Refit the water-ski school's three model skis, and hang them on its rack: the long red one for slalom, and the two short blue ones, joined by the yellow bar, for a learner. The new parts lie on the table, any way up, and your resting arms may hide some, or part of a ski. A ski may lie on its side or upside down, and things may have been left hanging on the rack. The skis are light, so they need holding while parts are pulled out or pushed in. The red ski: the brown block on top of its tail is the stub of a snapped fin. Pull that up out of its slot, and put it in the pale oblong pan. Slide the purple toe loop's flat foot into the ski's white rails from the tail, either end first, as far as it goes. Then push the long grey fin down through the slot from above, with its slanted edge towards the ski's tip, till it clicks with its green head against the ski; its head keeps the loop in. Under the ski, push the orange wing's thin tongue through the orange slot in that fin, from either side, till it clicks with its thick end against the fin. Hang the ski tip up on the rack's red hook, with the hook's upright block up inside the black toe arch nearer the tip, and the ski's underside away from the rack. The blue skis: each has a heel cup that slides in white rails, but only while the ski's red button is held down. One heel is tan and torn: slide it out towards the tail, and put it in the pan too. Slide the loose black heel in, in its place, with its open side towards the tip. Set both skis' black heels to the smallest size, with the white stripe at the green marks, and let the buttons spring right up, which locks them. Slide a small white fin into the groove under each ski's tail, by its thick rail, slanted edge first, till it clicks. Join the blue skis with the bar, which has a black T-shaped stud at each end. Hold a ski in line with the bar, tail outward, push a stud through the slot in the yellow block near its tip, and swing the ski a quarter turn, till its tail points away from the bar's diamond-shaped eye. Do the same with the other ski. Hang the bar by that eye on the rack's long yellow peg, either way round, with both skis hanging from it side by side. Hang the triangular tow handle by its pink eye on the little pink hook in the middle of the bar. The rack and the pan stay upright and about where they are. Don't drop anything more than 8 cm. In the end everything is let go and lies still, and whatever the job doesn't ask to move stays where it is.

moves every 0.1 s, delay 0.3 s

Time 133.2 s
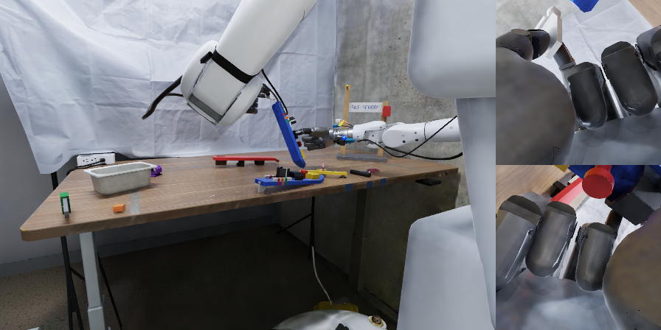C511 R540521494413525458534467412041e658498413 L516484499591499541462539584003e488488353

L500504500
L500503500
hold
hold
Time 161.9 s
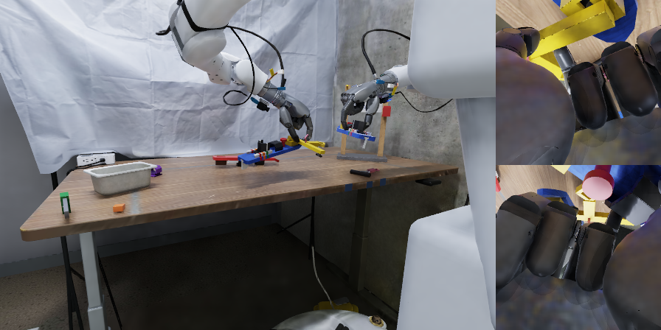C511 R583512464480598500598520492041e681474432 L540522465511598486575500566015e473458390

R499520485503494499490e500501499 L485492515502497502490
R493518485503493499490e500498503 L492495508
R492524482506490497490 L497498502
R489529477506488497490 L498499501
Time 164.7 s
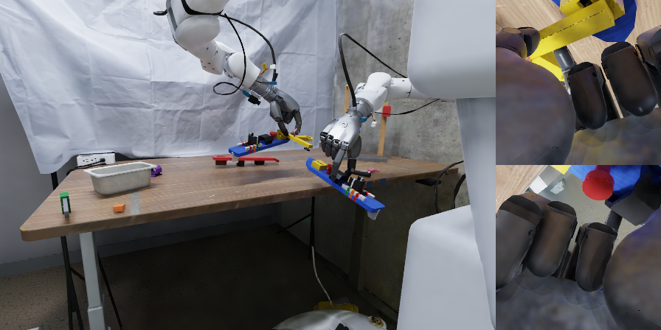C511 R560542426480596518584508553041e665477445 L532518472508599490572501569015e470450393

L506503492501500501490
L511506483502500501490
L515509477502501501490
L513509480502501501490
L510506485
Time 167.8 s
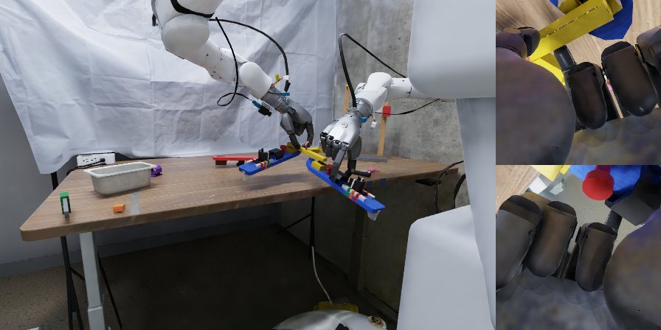C511 R560542426480596519584507553041e665476445 L540528460506600495573499569015e467456380

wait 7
L500500501
L499500501
L499499502
L499499502
L499499502503500502490
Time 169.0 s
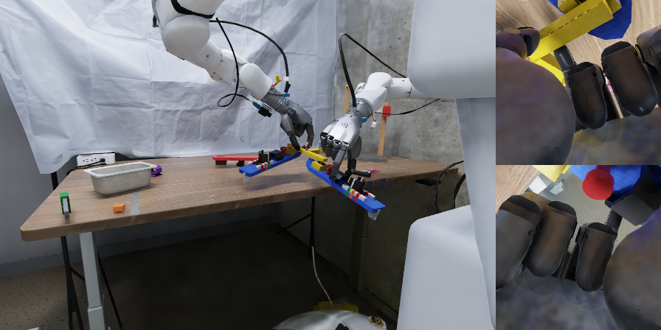C511 R560542426480596518584507553041e665476445 L540528460506600495573499569015e467456380

L499499501505500503490
L500498501505500503490
L500498500504500502490
L500498500504500502490
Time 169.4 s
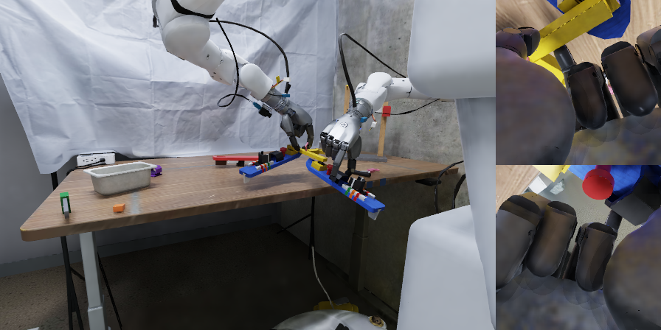C511 R560542426480596518584507553041e665476445 L540529460505600497573499569015e467456380

L500499500504500502490
hold
hold
L500498501
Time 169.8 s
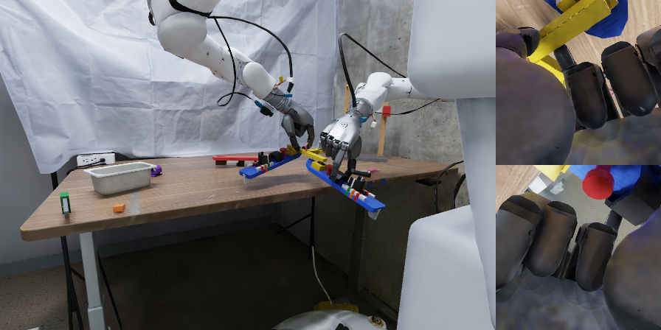C511 R560542426480596518584507553041e665476445 L540529460502600502573497568015e466456377

L500498501
L500498501
hold
hold
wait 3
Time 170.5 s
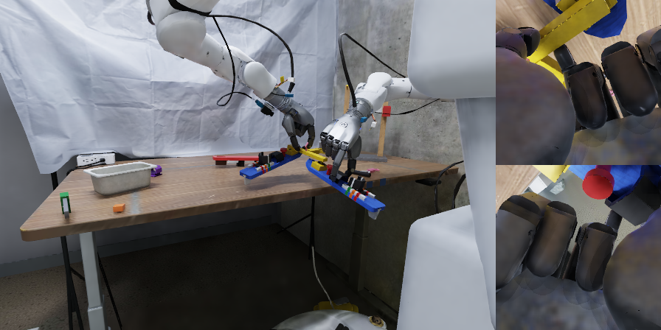C511 R560542426480596518584507553041e665477445 L540529460501600504573497568015e466456376

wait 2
L499498499501500502490
L499495499502500504490
L499494498503500504490
L500494499504500504490
L500496499504500504490
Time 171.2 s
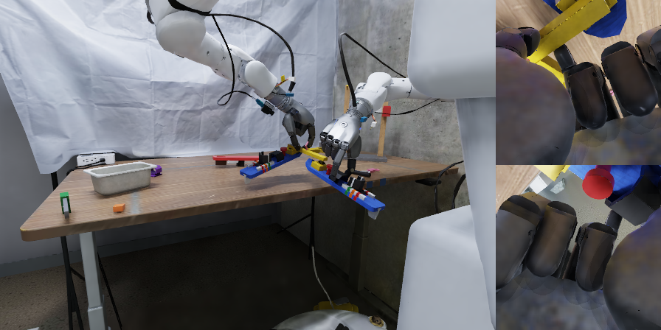C511 R560542426480596518584508553041e665477445 L540528460499600504573497569015e466456376

L501496498503500504490
L501498498
hold
hold
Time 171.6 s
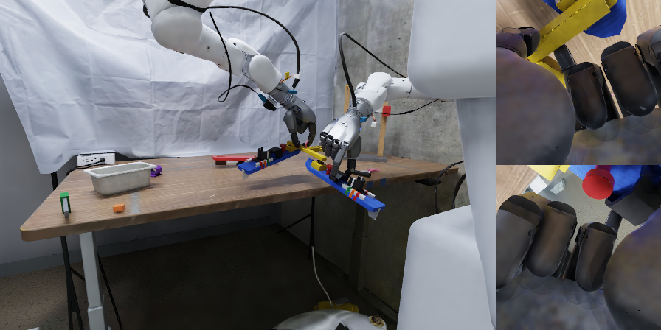C511 R560542426480596518584508553041e665477445 L540526460494599509573498569015e465455374

hold
L499502500
L499504501
L499506501
L499507501
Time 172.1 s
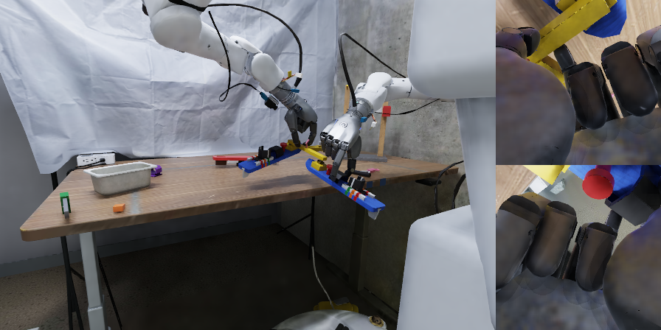C511 R560542426480596518584507553041e665477445 L540526459492599510573498569015e464455373

L500505500
L499503499
L500502499
L500502499
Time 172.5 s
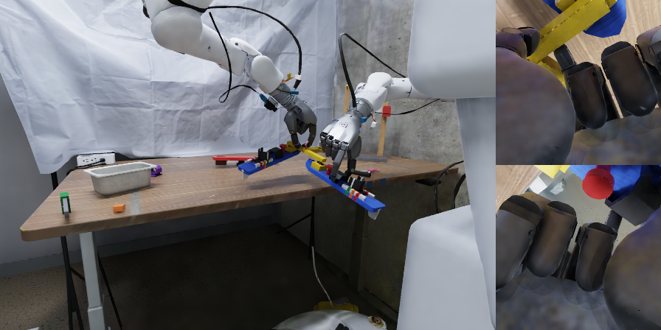C511 R560542426480596519584507553041e665477445 L540527460492599511573498569015e465455373

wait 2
L500503500
L500504501
L500504501
L500504501
L500504501
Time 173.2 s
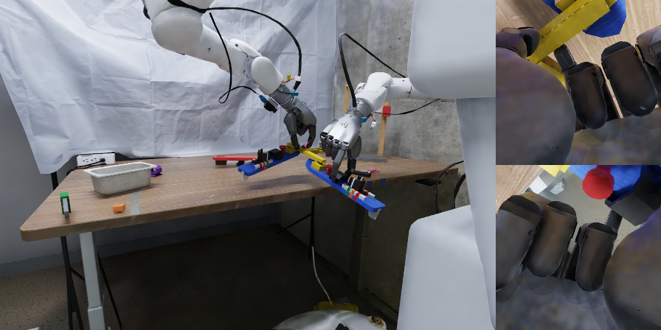C511 R560542426480596518584507553041e665477445 L539528460492599510573499569015e465456373

L500504501
L500503501
hold
hold
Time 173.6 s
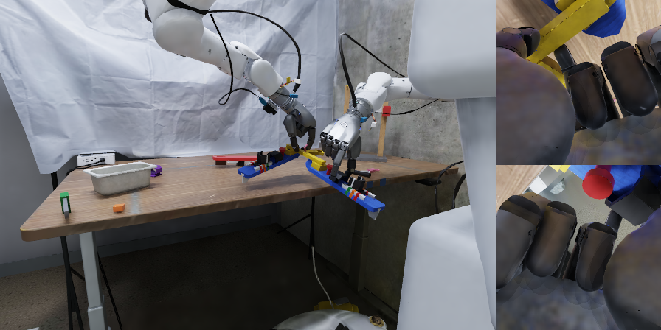C511 R560542426480596518584507553041e665476445 L539530460492599510573499569015e465456374

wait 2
L500498499502499503490
L500496498504497506490
L497496495505492503490
Re502492507 L494497494504489499490
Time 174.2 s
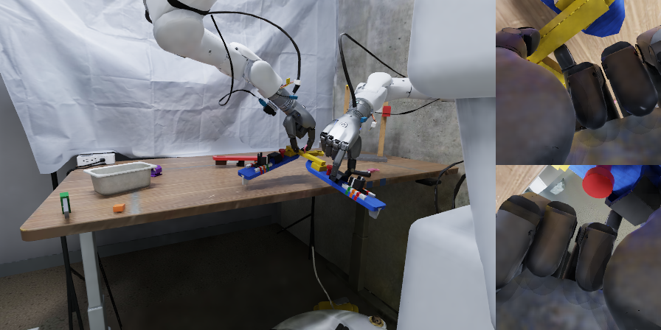C511 R560542426480596518584507553041e665476445 L539530460491599511573499569015e465456373

R500498500e502490509 L492496492503486497490
R501497500 L492494491503485497490
R500495499 L491493489503484497490
R500493499 L492492488503484496490
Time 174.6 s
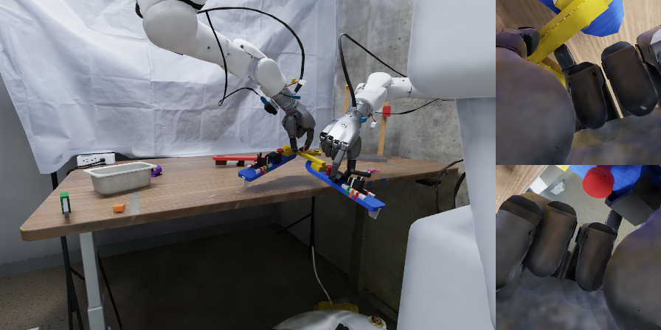C511 R560542426480596518585507553041e665475446 L537530459487598514564497577015e464456365

R500491499 L493490488503484496490
R501490499e503488508 L494488488503484496490
R497490508498506499490e504487508 L495491502501489496490
R493491516496511499490 L496495517499495496490
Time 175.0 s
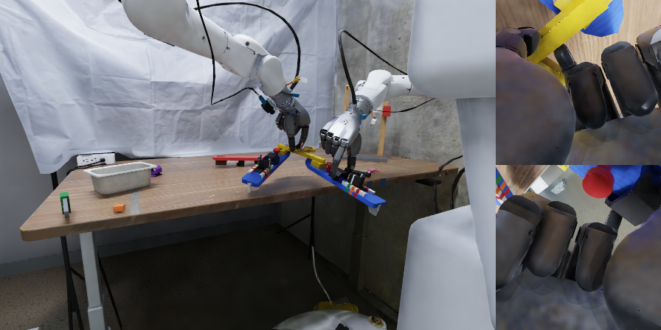C511 R560540426480596518584507553041e666473448 L533528455488598515545492589015e462454353

R489492523495514499490 L496496527498497496490
R488492525494515499490 L495496529497498496490
R488493525494515499490 L495496529497498497490
R488494526495515499490 L495496530498498497490e505515522
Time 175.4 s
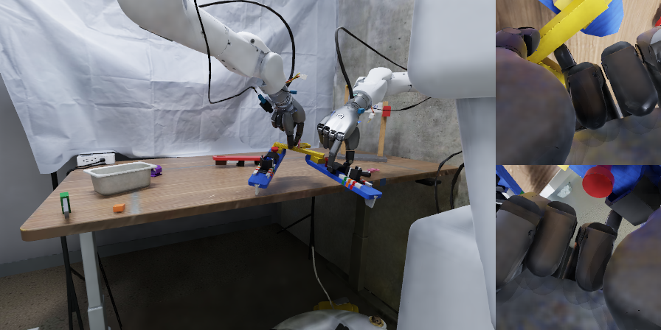C511 R558536429483597516589508545041e667470450 L531526456492599513532490594015e462453350

R489495527495515498490 L496497529497497497490e506514522
R489496527494515498490 L496499529497497496490
R489498527494515498490 L496500529497497497490
R488499527495515499490 L496501528496497498490
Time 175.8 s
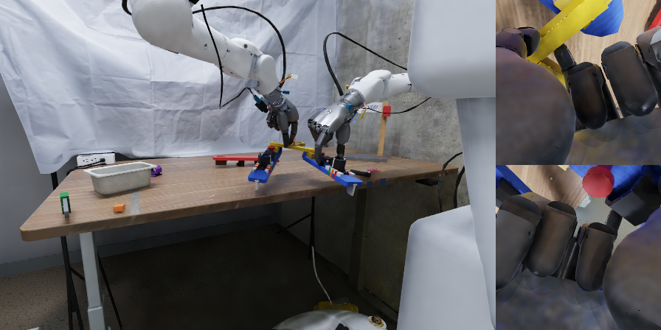C511 R554533438487599511596510525041e668469450 L529526466496600507528494596015e464457359

R489501527495514499490 L497502528496497498490
R489502527494514498490 L497503528496498498490
R489503528494515498490 L497505527496498498490
R488503529495515498490 L496505528496497499490
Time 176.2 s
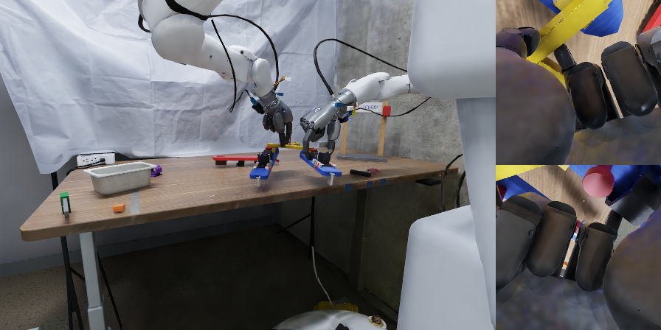C511 R549532448491599505599509504041e667469450 L527528476500600501524499597015e466461368

R489505529495514498490 L496506528495497499490
R489506529494514499490 L497507527495497499490
R489506530494515499490 L496506527495497500490
R489506531494515498490 L497506527495497500490
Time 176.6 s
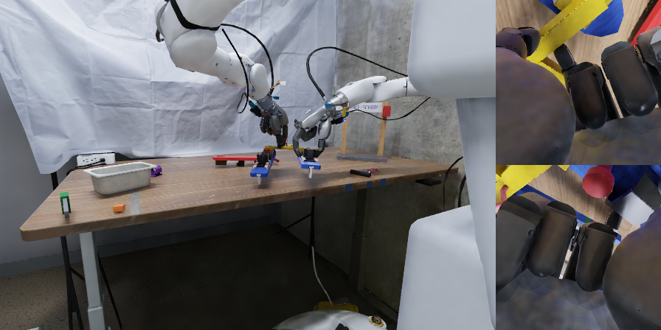C511 R544532459493600498599506484041e665471450 L526531486502600495520505598015e470463379

R494514519497509499490 L498513518497498500490
R498521508499503500490 L499517508
R501517500 L500513501
R501516499 L501512499
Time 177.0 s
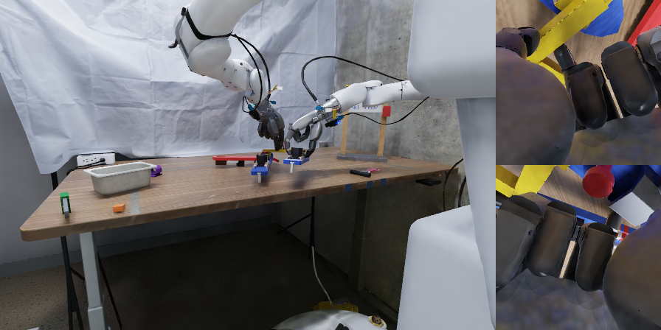C511 R540535470494599492594503466041e662473450 L525535496503599488516512598015e476463389

R501515500 L501511501
R502515499 L501512500
R502511499 L501507500
R501509499 L501505500
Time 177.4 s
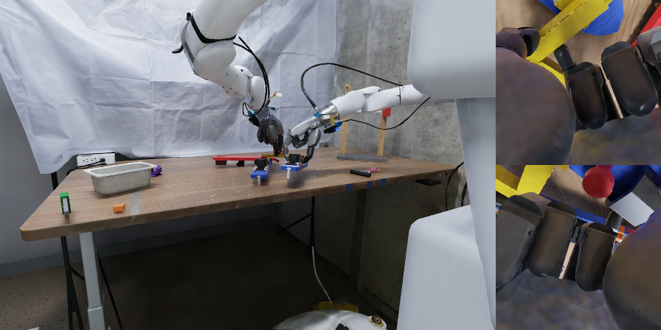C511 R539540471493599491593504464041e660475450 L524540497502599487516512598015e478464392

R501510499 L501506500
R502511499 L501507500
R502511499 L501507500
R502511499 L501507500
